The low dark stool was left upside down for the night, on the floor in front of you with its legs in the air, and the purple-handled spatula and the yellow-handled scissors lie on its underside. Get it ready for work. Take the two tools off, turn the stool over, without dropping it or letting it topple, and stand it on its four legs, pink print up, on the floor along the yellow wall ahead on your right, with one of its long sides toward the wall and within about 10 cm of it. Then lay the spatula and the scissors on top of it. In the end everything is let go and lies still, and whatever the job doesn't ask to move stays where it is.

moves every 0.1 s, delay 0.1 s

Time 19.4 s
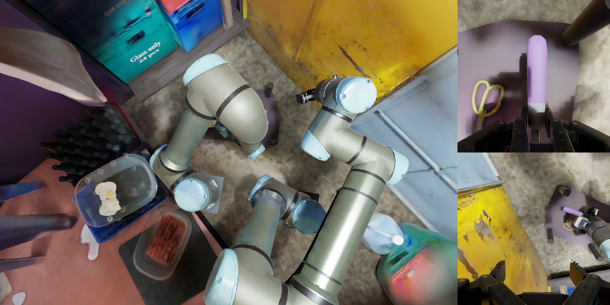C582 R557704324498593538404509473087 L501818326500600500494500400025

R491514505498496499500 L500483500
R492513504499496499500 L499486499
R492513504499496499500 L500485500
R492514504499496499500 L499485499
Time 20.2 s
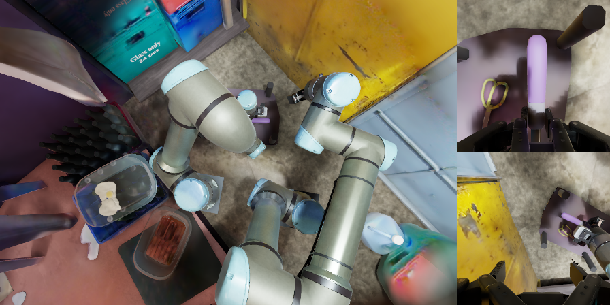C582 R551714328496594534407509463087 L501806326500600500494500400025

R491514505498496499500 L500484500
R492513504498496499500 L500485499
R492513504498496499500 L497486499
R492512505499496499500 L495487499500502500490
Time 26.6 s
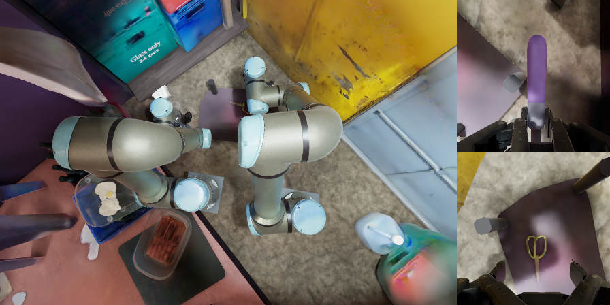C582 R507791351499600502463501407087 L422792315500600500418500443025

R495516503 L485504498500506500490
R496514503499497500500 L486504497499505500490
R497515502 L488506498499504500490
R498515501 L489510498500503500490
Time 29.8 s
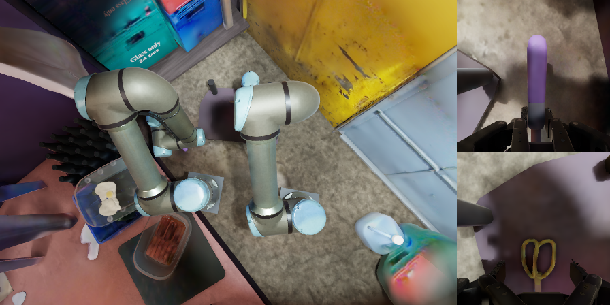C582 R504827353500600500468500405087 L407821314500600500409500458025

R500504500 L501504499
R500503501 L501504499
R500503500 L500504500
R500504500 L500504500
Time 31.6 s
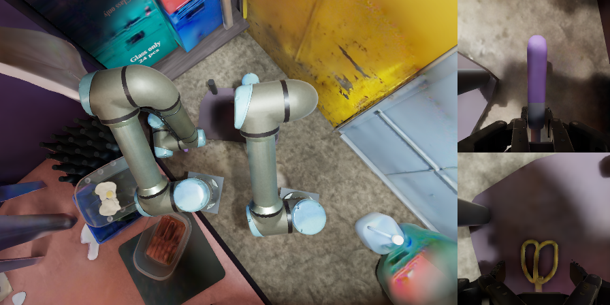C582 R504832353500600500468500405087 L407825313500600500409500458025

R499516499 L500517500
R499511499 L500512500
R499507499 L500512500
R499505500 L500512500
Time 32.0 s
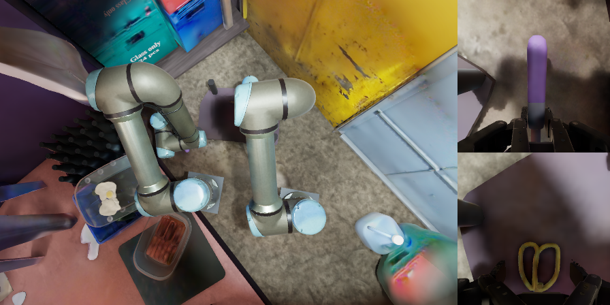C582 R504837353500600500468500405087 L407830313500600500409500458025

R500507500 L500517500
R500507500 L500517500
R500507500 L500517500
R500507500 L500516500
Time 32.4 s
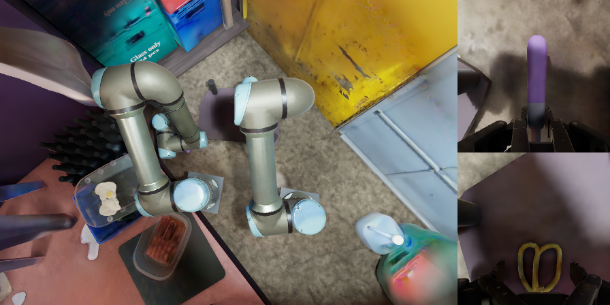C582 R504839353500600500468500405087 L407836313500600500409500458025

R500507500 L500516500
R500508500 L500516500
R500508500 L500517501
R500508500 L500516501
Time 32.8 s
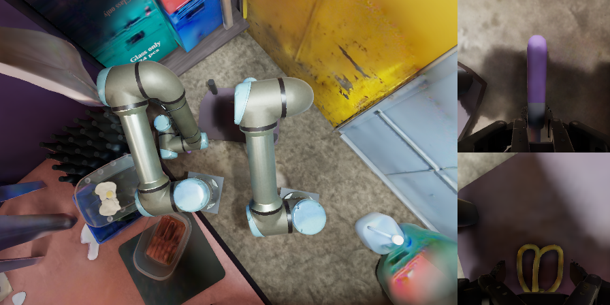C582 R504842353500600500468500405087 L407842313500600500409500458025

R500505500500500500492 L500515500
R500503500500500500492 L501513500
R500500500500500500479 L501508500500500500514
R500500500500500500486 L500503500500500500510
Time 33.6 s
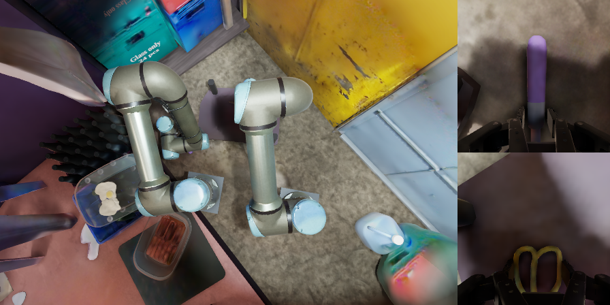C582 R504843353500600500468500405066 L407847313500600500409500458035

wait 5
R500500500500500500486 L500500500500500500520
R500500500500500500486 L500500500500500500520
R500500500500500500486 L500500500500500500518
R500500500500500500491 L500500500500500500505
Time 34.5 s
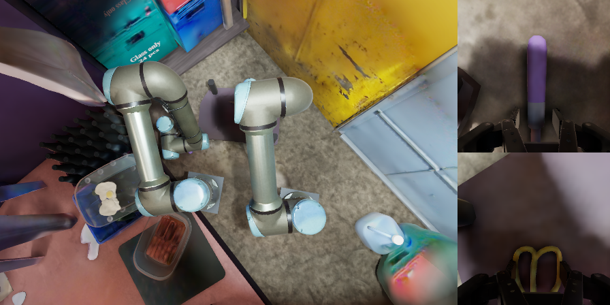C582 R504843353500600500468500405061 L407847313500600500409500458052

R500500500500500500491
R500500500500500500491
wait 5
L500494500
L500488500
L500483500
L499483501
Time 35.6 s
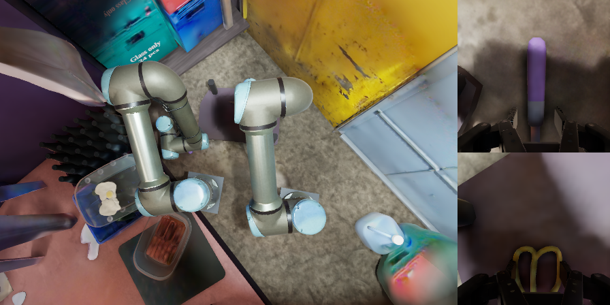C582 R504843353500600500468500405061 L407845313500600500409500458055

L499486500
R500498500 L500486500
R500496500 L500485500
R500494500 L500483501
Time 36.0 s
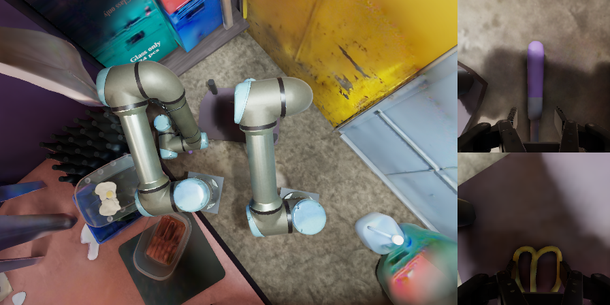C582 R504843353500600500468500405061 L407840313500600500409500458055

R500494500 L500483501
R500494500 L500483500
R500494500 L500482500
R500493500 L500483500
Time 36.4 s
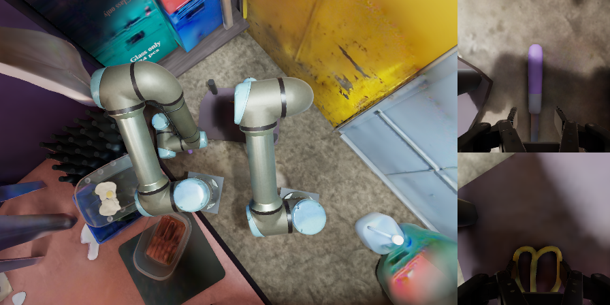C582 R504841353500600500468500405061 L407834313500600500409500458055

R500495500 L500486500
R500491500 L500486500
R500488500 L500485500
R500484500 L500483500
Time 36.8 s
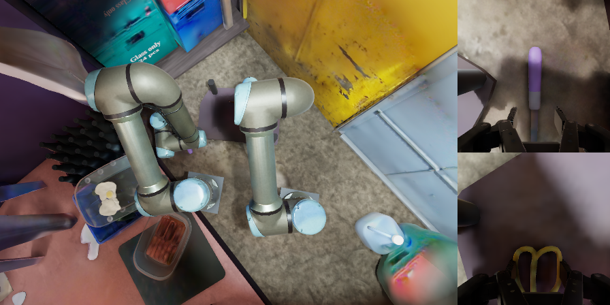C582 R504839353500600500468500405061 L407828313500600500409500458055

R500484500 L500483500
R500484500 L500483501
R500484500 L500483501
R500485500 L500483501
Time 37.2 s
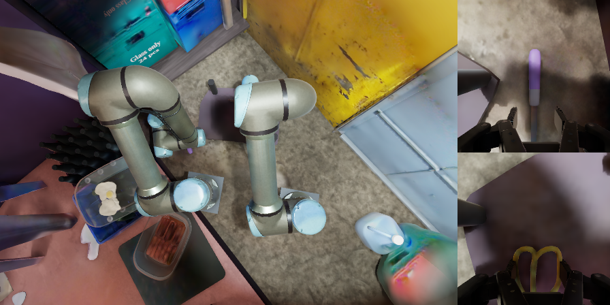C582 R504834353500600500468500405061 L407823313500600500409500458055

R500487500 L500486500
R500487500 L500486500500500500505
R500485500 L501486500500501500505
R500482500 L501483500500501500505
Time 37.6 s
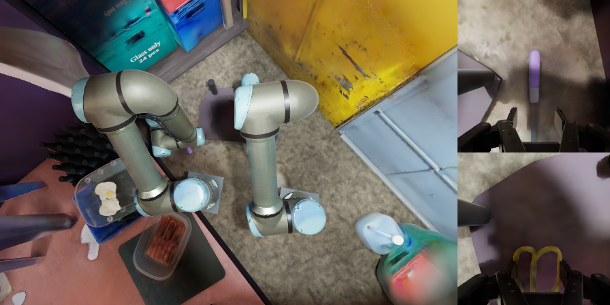C582 R504830353500600500468500405061 L407818313500600500409500458055

R500482500 L501484500
R500482500 L501483500
R500483500 L501484500
R500482500 L501483500
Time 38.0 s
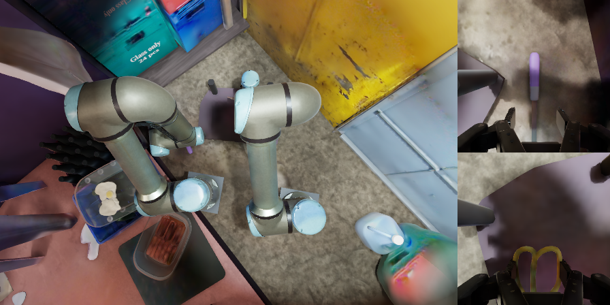C582 R504823353500600500468500405061 L408812313500600500409500459060

R500485500 L501486500
R500484500 L505488501500503500500
R500484499 L508491501500505500500
R500482499 L510491500500506500500
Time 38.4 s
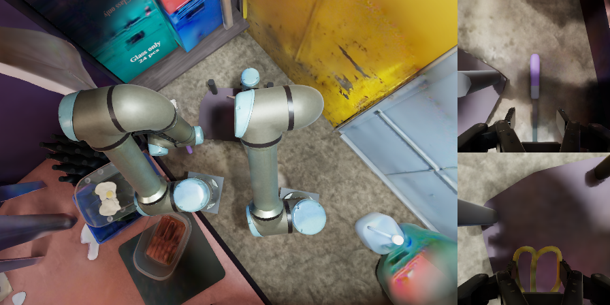C582 R504818353500600500468500405061 L409807314500600500408500460060

R500483499 L509492500500505500500
R499483500 L510491500500505500500
R499482500 L510491501500505500500
R500482500 L510491500500505500500
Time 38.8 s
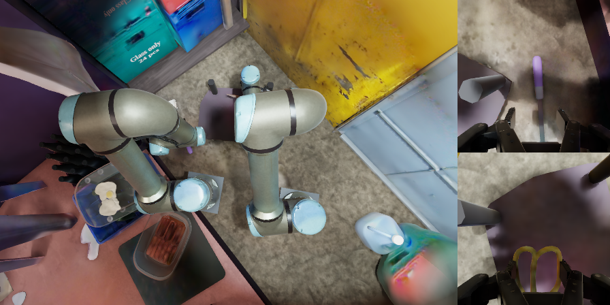C582 R504812353500600500468500405061 L412804314500600500406500467060

R500485499 L508493500500504500500
R500485499 L508496500500505500506
R500485500 L509498500500505500506
R500482500 L511500500500506500505
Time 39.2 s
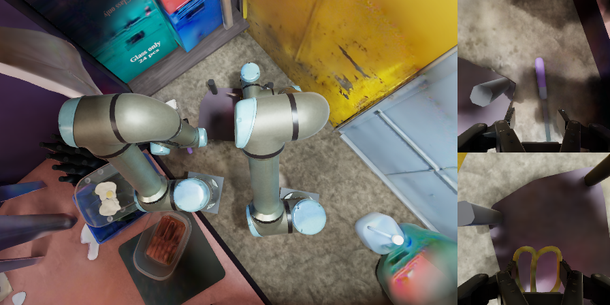C582 R504807353500600500468500405061 L415802314500600500404500472064

R500483500 L511500501500506500500
R500482499 L511500501500506500500
R501483499 L511500500500506500500
R501482499 L511500500500506500500
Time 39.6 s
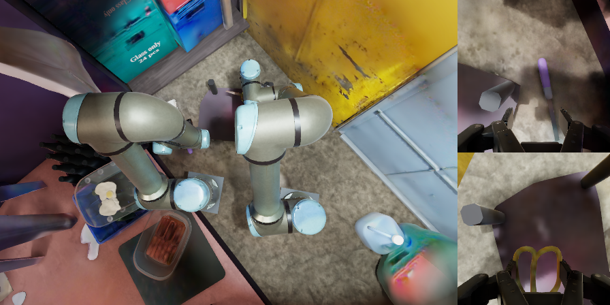C582 R504801353500600500468500405061 L419802314500600500402500479066

R501485500 L509500501501505500500
R502485498 L509500501500505500500
R503485497500501500490 L509501500500505500500
R505483496 L511501500500506500500
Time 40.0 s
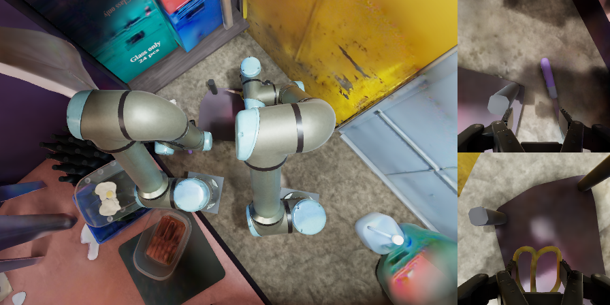C582 R504796353500600500468500405061 L422802314500600500401500484066

R505484497500502500490 L511500500500506500500
R505484497 L511500499500506500500
R504484497 L511501500500506500500
R505483496500501500490 L511501501500506500500
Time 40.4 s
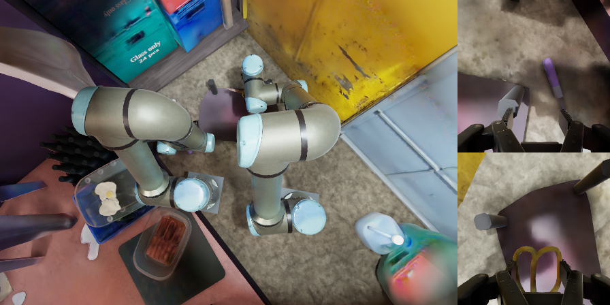C582 R506790352500600500467500406061 L427802314500600500400500493066

R504486497 L509501500500505500500
R506487496500502500490 L509500499500505500506
R508489495500503500490 L509500500500505500506
R510487493500503500490 L511501500500506500505
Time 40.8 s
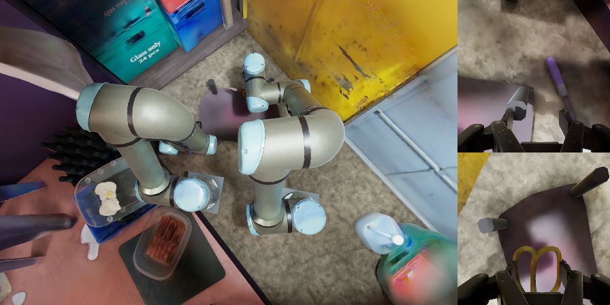C582 R508785350500600500465500406061 L430802314500600500400500499069

R510488493500503500490 L510501500500505500500
R510487493500503500490 L511501500500506500500
R511488493500503500490 L511501500500506500500
R510487493500503500490 L511501500500506500500
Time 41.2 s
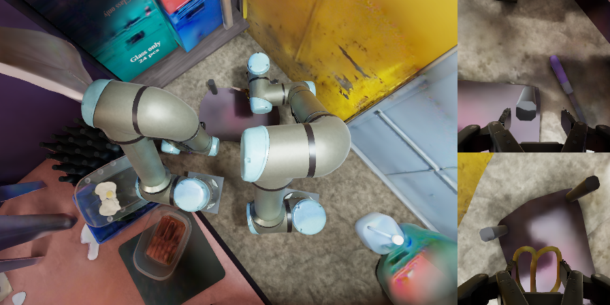C582 R511781348500600500461500408061 L434802314500600500400500506072

R508490494 L509500500500504500500
R509491494500503500490 L505500500
R511493493
R513492491500504500490
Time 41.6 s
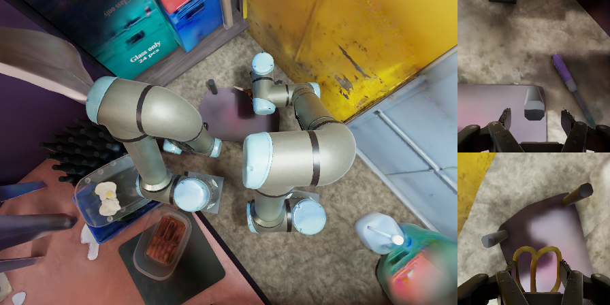C582 R515777346500600500459500409061 L437802314500600500401500511072

R512492491500503500490
R512491491500504500490
R513491492500503500490
R513491492500504500490
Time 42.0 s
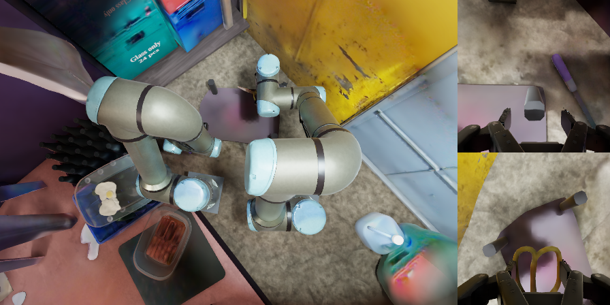C582 R519774343500600500455500411061 L437802314500600500401500511072

R511493493500503500490
R510493493500503500490
R511493492500503500490
R513492491500504500490
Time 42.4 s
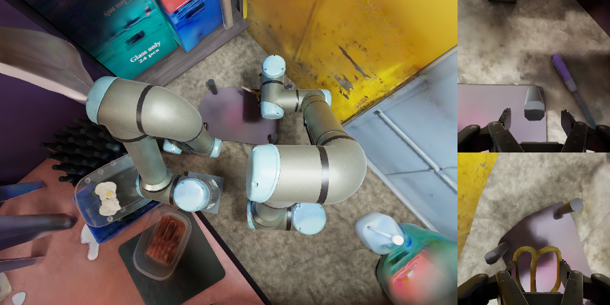C582 R523772341500600500452500412061 L437802314500600500401500511072

R513492491500504500490
R513492492500503500490
R512492492500503500490
R512492491500503500490
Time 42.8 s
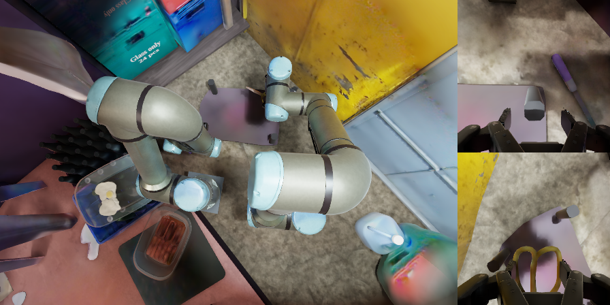C582 R527769338500600500448500415061 L437802314500600500401500511072

R510494492500503500490
R511494492500503500490
R512493493500503500490
R513492491500504500490
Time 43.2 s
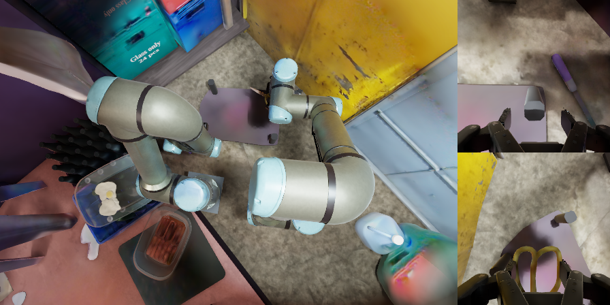C582 R532767335500600500444500417061 L437802314500600500401500511072

R512492491500504500490
R512493491500504500490
R513492492500503500490
R513492492500503500490
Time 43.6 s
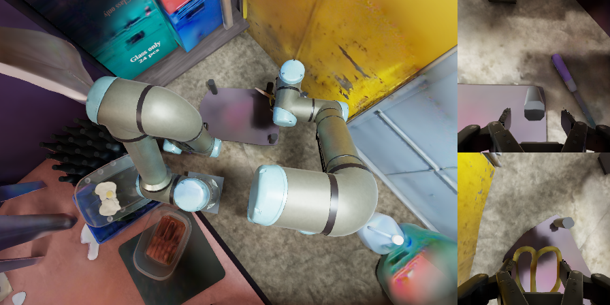C582 R536764333500600500441500419061 L437802314500600500401500511072

R510493492
R510493492500503500490
R511493492500503500490
R513492492500504500490
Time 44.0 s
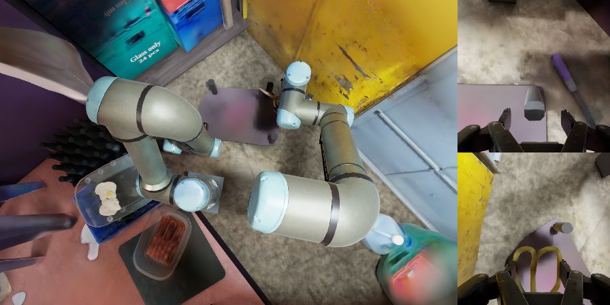C582 R541762330500600500438500422061 L437802314500600500401500511072

R513493491500504500490
R512493491500504500490
R512493491500504500490
R512492492500503500490
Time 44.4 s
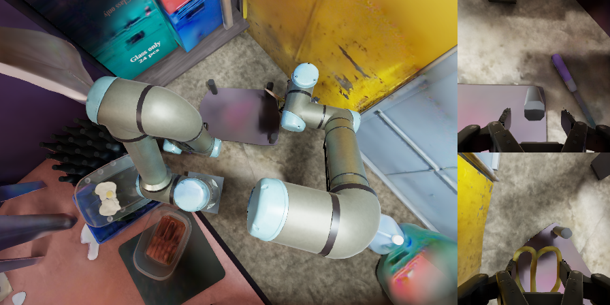C582 R545759327500600500435500424061 L437802314500600500401500511072

R511493492500503500490
R511493492500503500490
R511494492500503500490
R512493492500503500490
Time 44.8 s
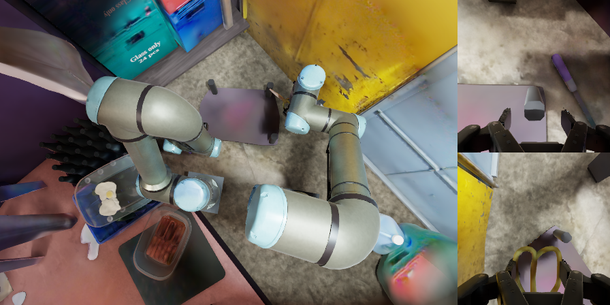C582 R549757325500600500432500427061 L437802314500600500401500511072

R512493491500503500490
R512492491500504500490
R513492491499504500490
R512492492499503500490
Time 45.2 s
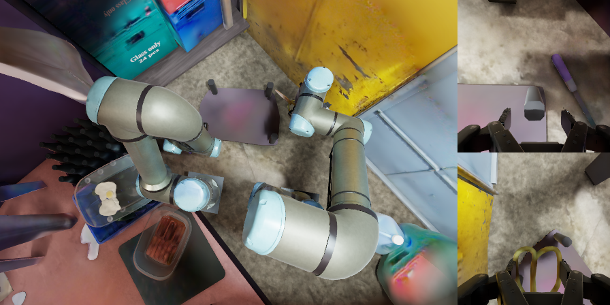C582 R554754322500600500428500430061 L437802314500600500401500511072

R511494493500503500490
R511493493
R511494492500503500490
R512492491500503500490
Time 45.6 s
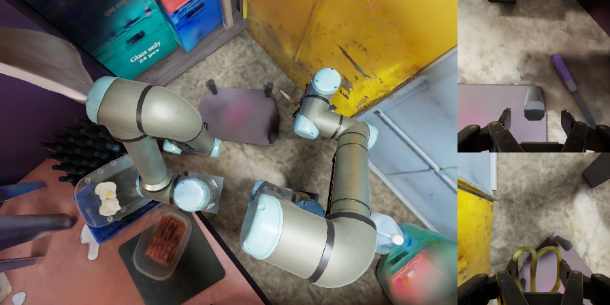C582 R558752319500600500426500433060 L437802314500600500401500511072

R512493492500504500490
R513492492500504500490
R512493491500504500490
R512492491500503500490
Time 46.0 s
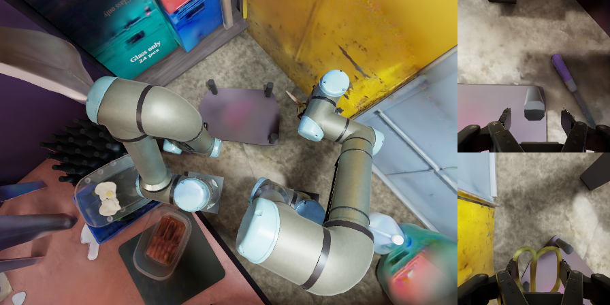C582 R563749316500600500423500436060 L437802314500600500401500511072

R510493493500503500490
R510494493
R511493493500503500490
R513492492500503500490
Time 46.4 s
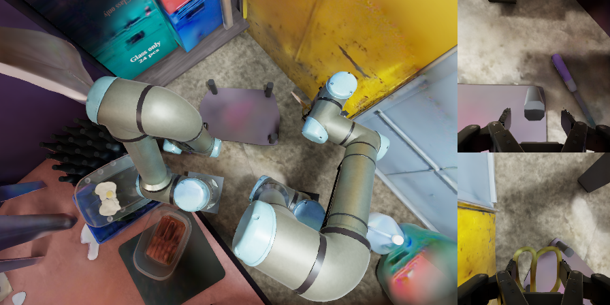C582 R566747314500600500421500439060 L437802314500600500401500511072

R512492491500504500490
R512492491500504500490
R513492492500504500490
R512493492500503500490
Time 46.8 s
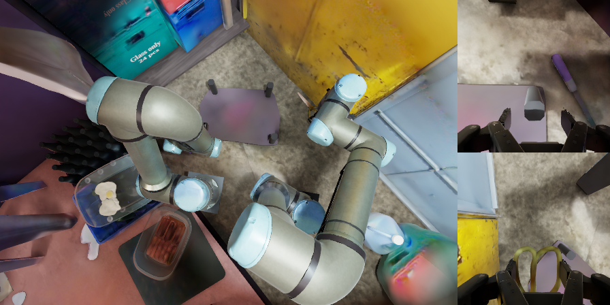C582 R571744311500600500418500442060 L437802314500600500401500511072

R511493493500503500490
R509493494
R509494494500503500490
R508494495
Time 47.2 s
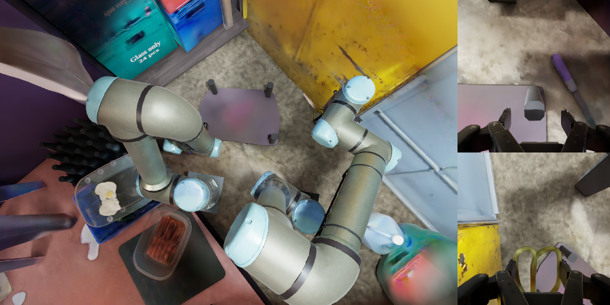C582 R575742308500600500416500446060 L437802314500600500401500511072

R508495495500502500490
R507496496500502500490
R507496496
R506496497
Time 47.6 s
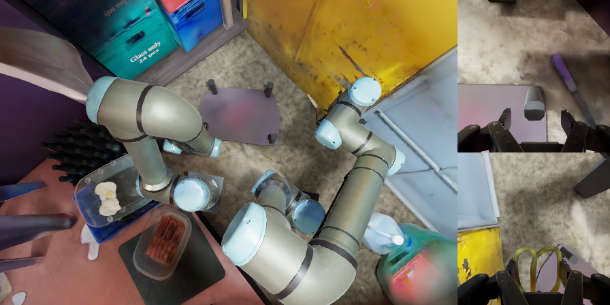C582 R578740307500600500415500448060 L437802314500600500401500511072

R505496497500501500490
R504496497
R504496497500502500490
R504497498
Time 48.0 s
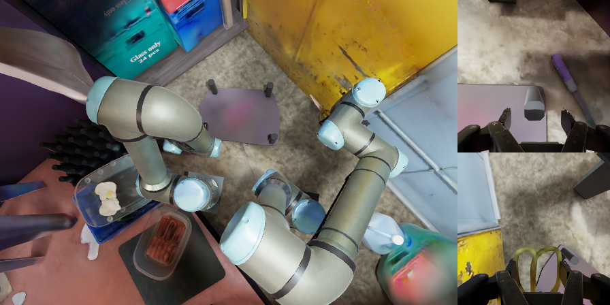C582 R579739306500600500414500449060 L437802314500600500401500511072

R504497498
R503497498
R503497498
R502498499500501500490
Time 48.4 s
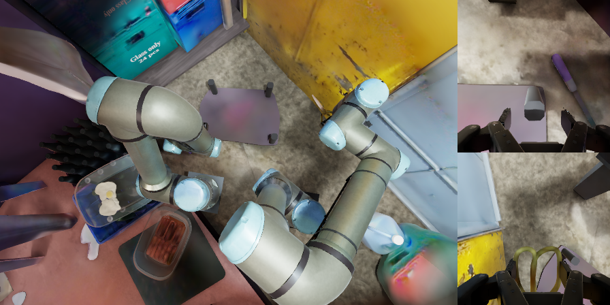C582 R581738305500600500413500450060 L437802314500600500401500511072

R502498499
R502498499
R502498499
R502498499501501500490
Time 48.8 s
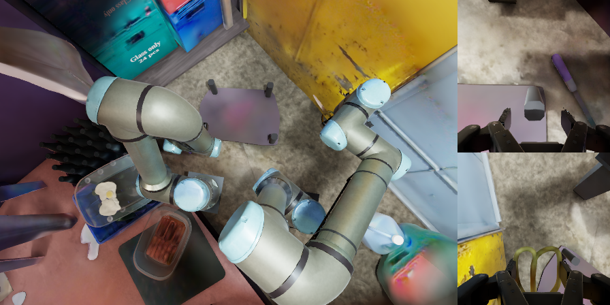C582 R581738304500600500413500451060 L437802314500600500401500511072

R502498499
R502498498
R502499498
R502499498
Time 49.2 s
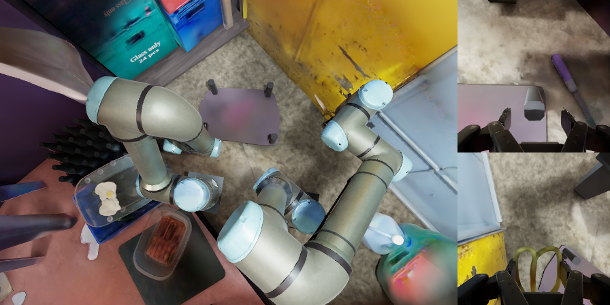C582 R582737304500600500412500452060 L437802314500600500401500511072

R502499498500501500490
R501499498
hold
hold
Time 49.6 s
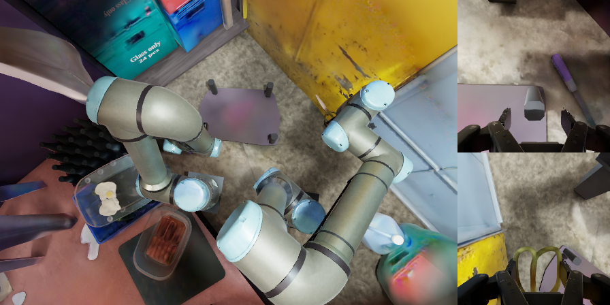C582 R583737304500600501412500452060 L437802314500600500401500511072

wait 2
L500506500
L501512500
L501517499
L501513500
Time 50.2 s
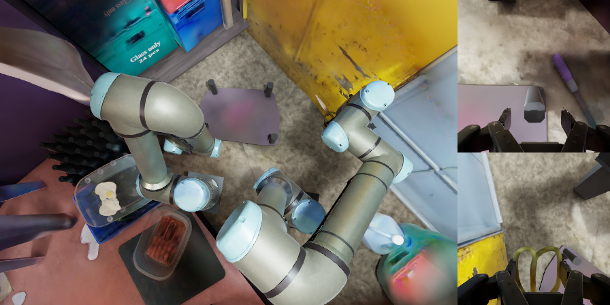C582 R583737303500600500412500452060 L437805314500600500401500511072

L500513500500500500490
L501514500500500500490
L500518499500500500491
L500518500
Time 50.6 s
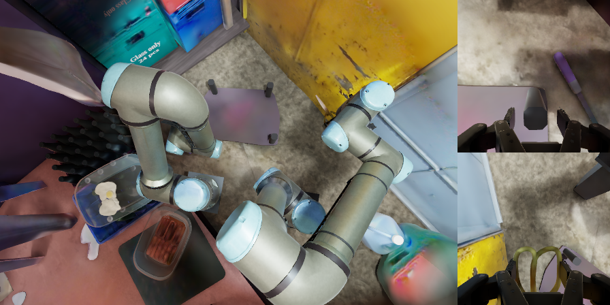C582 R583737303500600500412500453060 L437810314500600500401500511062

L500516500
L500509500500501500478
L500503499500501500478
L500500500500500500480
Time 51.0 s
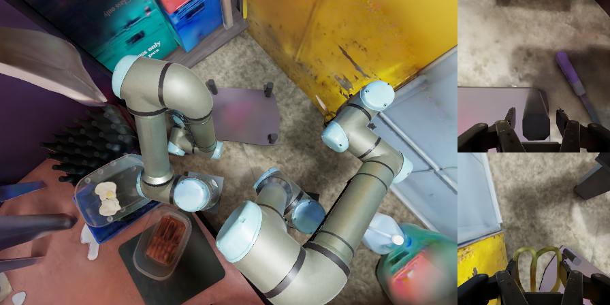C582 R583737303500600500412500453060 L437814314500600500401500511052

hold
hold
hold
hold
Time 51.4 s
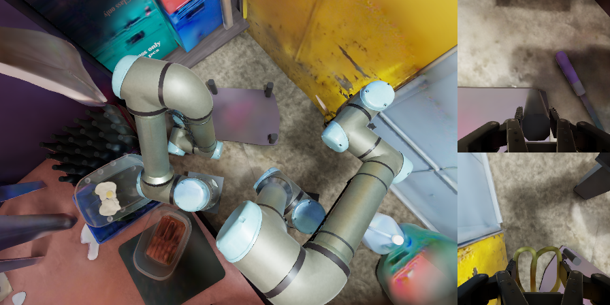C582 R583737303500600500412500453060 L437814314500600500401500511040

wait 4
L500500500500500500460
L500500500500500500460
L500500500500500500463
L500500500500500501466
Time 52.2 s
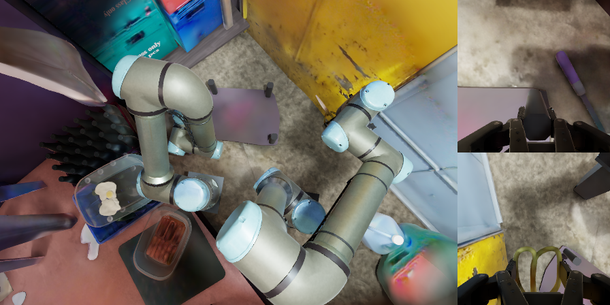C582 R583737303500600500412500453060 L437814314501600500401501511033

L500500500500500501466
L500500500500500500466
hold
hold
